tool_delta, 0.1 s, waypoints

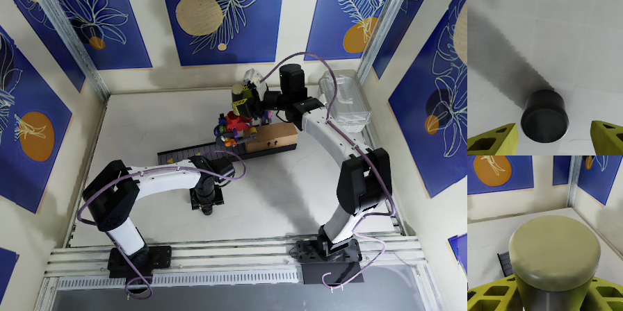R -10 622 590, -92 25 29, 30 -3 95, 35. L -117 897 361, -3 100 2, 98 3 20, 51. Camera 941, -3 85 53, 100 3 0

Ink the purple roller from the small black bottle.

R487506526499501500488 L537524443485531516500
